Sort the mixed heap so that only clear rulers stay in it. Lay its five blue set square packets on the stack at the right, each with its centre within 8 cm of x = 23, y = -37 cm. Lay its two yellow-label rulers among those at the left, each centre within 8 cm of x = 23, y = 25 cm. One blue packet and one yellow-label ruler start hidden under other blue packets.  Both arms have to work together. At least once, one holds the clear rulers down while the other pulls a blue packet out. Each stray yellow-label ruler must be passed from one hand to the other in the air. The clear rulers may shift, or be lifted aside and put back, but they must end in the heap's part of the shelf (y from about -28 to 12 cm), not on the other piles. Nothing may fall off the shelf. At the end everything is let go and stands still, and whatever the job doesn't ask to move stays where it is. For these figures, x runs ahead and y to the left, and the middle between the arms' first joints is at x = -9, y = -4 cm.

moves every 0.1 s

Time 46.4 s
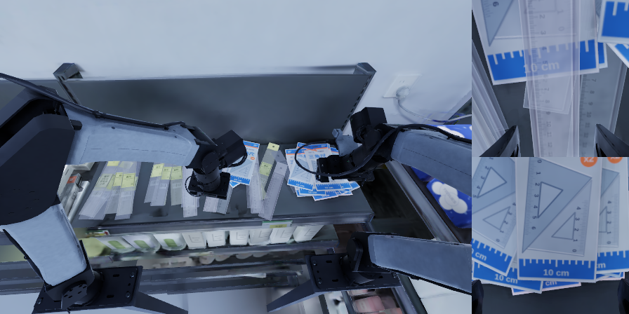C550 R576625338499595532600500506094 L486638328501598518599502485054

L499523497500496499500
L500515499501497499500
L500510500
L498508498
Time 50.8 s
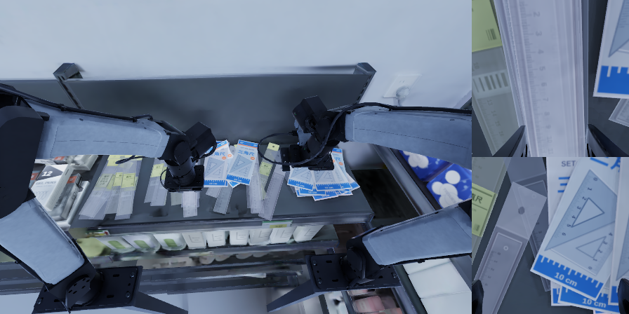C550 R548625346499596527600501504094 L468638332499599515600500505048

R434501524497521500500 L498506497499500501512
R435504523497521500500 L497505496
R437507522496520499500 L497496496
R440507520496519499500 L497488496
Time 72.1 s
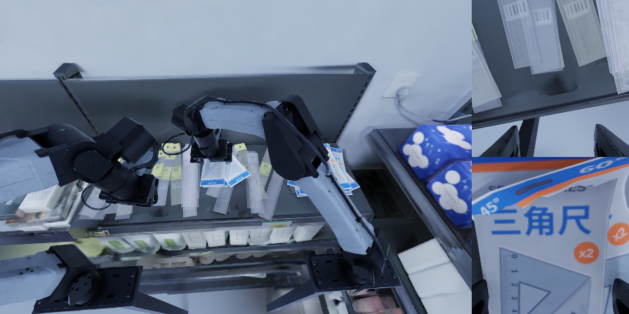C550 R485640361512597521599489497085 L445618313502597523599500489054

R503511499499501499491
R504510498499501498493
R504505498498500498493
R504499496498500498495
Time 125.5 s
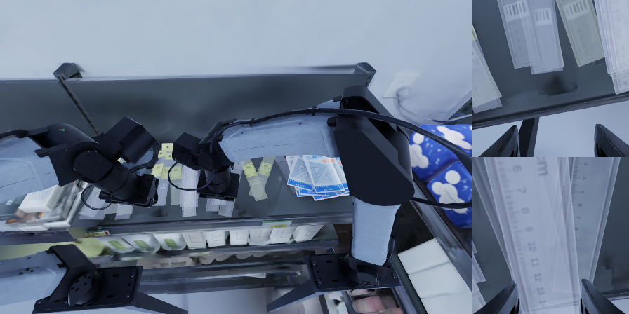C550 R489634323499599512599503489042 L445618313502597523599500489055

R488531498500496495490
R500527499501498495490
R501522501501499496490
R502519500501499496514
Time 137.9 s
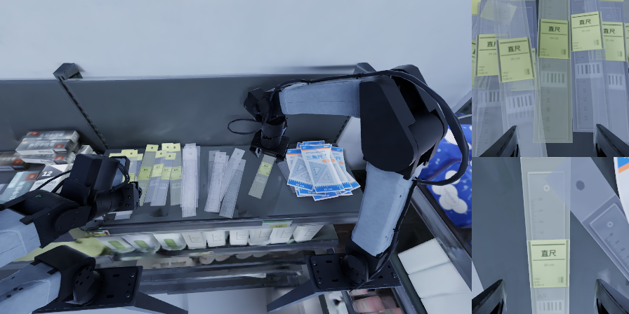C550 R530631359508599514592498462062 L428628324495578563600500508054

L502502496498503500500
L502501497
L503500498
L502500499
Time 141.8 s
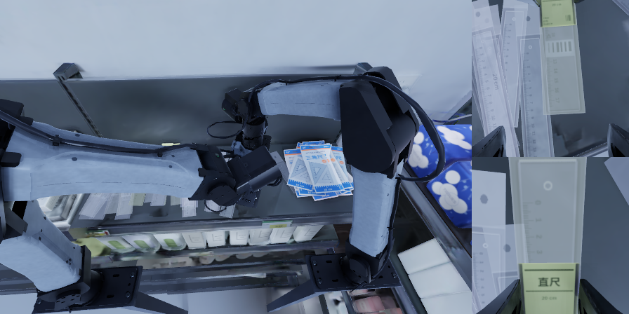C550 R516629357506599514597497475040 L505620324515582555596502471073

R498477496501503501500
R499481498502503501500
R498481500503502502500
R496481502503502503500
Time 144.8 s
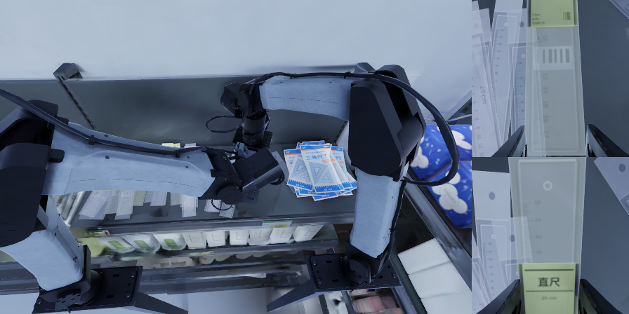C550 R515624356506599515596498472040 L508625328515581556596501472042

L500508503499501500490
L500507503499501500493
L500507503499501500494
L500507502499501500494
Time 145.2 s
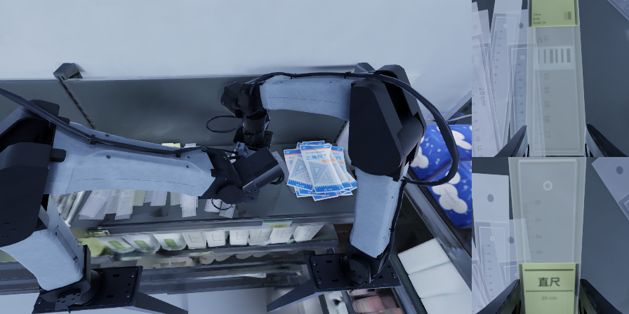C550 R516624357507599516596498472040 L508625329515581556596501472040

R498500499 L499507501498501501504
R497500498 L499506500
R497500497499500501523 L498505499
R497499497498500501523 L498505498
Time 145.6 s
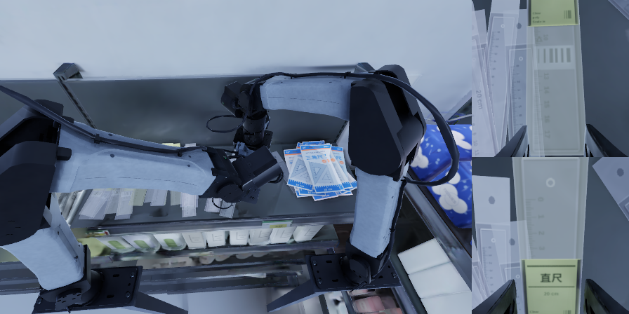C550 R516624357506599516596498472055 L508626329516582555596501471040

R498491498499500501514 L498503498
R499483500 L498499499
R509471500502497500505 L485497499501498500500
R519461498504495500505 L473497498501496500500
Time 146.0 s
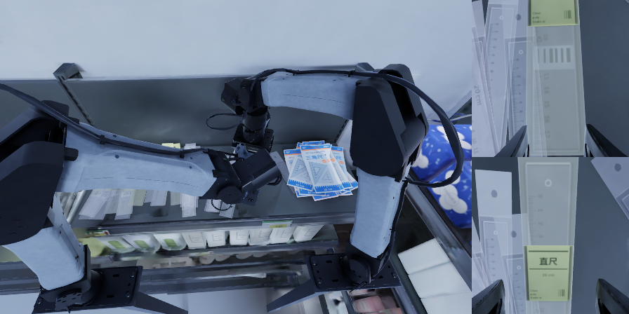C550 R516620355505599515596499473065 L506629328514583553596503471040

R543458489507490498513 L448494496502493500500
R563462482509486497510 L435486497503491497500
R580471476510483495516 L425482498505489495500
R581474479511480494511 L423483499505488495500
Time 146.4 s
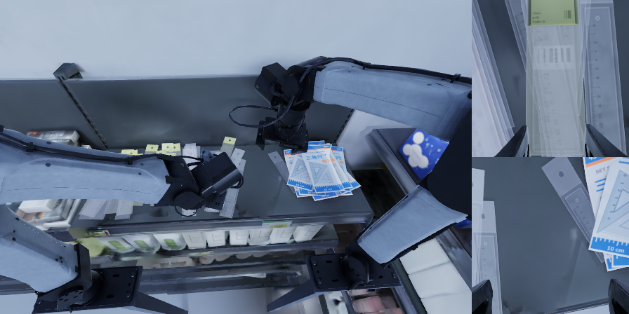C550 R535606347501597523599503483084 L482629326508584554598504480040

R574476484512479494515 L423487498505489496500
R566477487512478495509 L422489497504489497500
R547486491508481495507 L421491496503490498500
R529493495505484496500 L421493494502491499500
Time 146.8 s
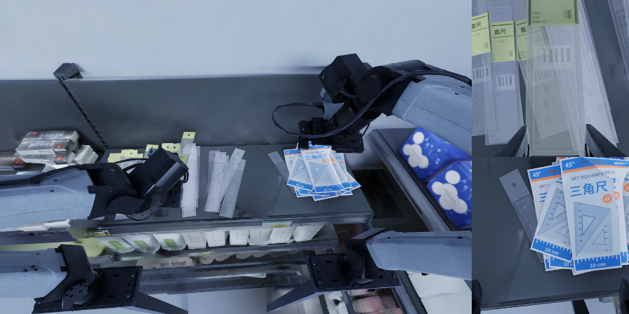C550 R557597341499593536600502497097 L455626325503582558600500496040

R511501500501487496500 L422501492501493501500
R503506502499491497500 L424508489500495502500
R501505503499495498500 L442522490499498502500
R501505504499497498500 L459531491499502502500
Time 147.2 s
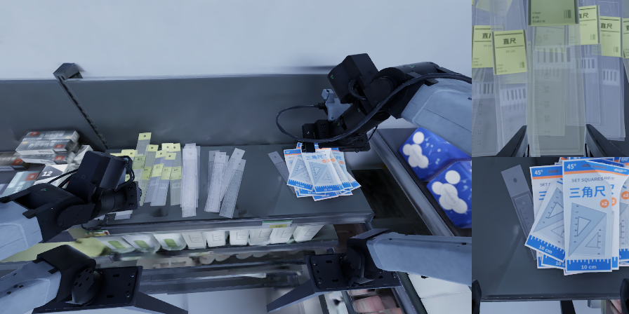C550 R558597340498593536600500506097 L428630322494581558599500511040

R501505504 L484532496499506501500
R502505504 L499525503502507500500
R501504504 L507509512506506498500
R501504504 L508501514508504498500
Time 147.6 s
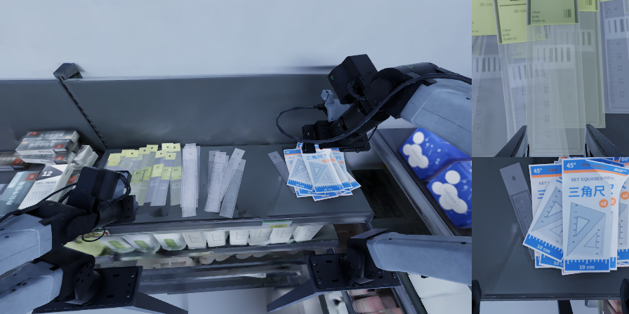C550 R558598340498594535600499507097 L425640320494583555600502508040

R500502504 L507497511506503498515
R500501503 L505495508505502498515
L504491506504501498511
L503486505503501499500
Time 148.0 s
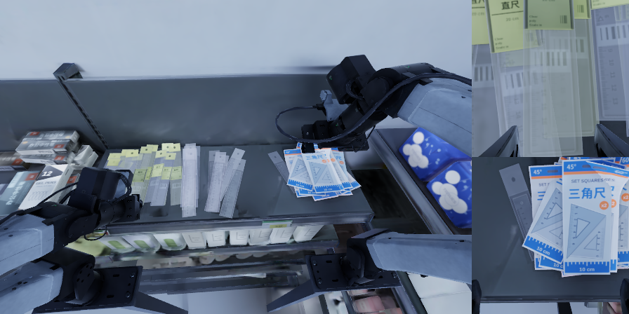C550 R558598341498594535600499507097 L425641321496582557600501506055

L502472504503501499500
L501458503
L498445502503500499517
L494444496501500499517
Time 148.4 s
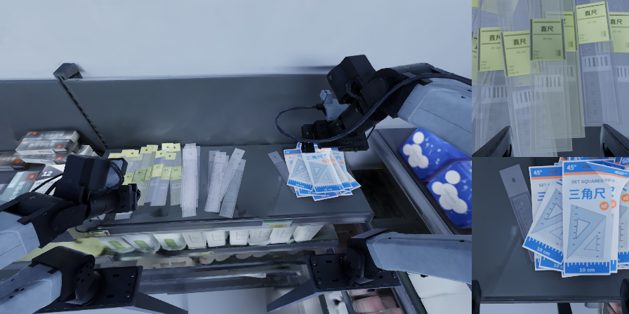C550 R558598341498593536600499507097 L426627323497579562600499506067

L490451489498500500528
L488457484495501501520
L491467485495502501518
L495474487497503500508
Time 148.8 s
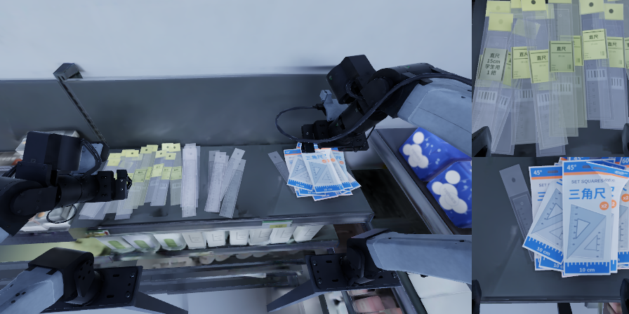C550 R558598341498593536600499507097 L421613322495580560600500508096

L499486490498503500500
L501491493
L502492497
L502490500
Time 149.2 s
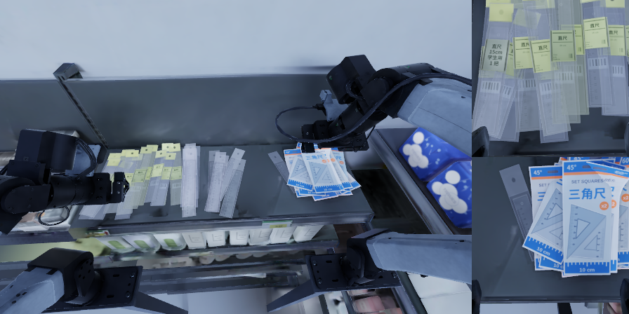C550 R558598341498593536600499507097 L421613319495582557600501506098

L502489502503501499500
L502488503504501499500
L501490503503500499500
L501494502
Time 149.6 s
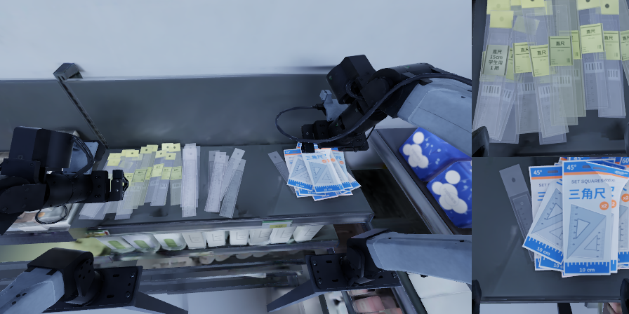C550 R558598341498593535600499507097 L421611319496581559600500506098

L500498501
hold
hold
hold
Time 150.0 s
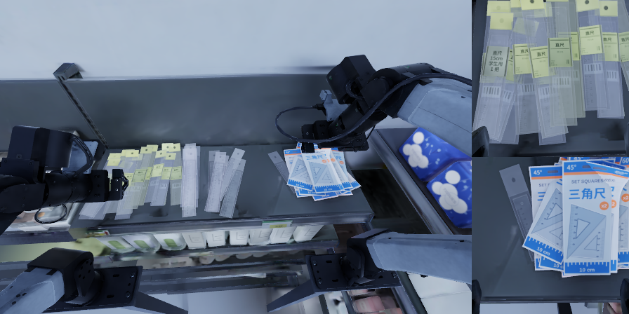C550 R558598341498593535600499507097 L421610320496581559600500506098

hold
hold
hold
hold
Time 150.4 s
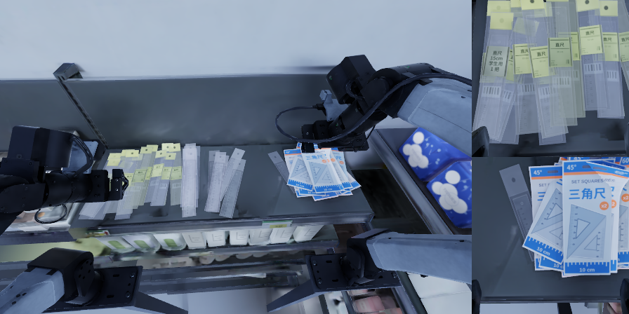C550 R558598341498593535600499507097 L421610320496581559600500506098

hold
hold
hold
hold
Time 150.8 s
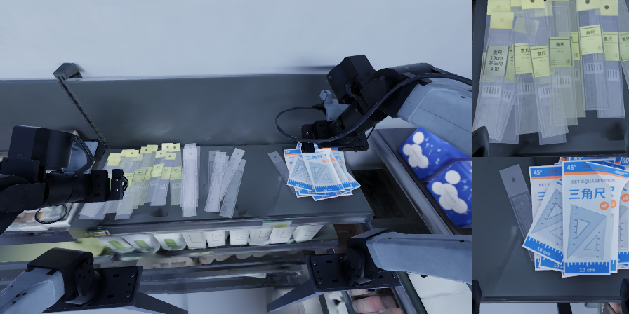C550 R558598341498593535600499507097 L421611320496581559600500506098

done
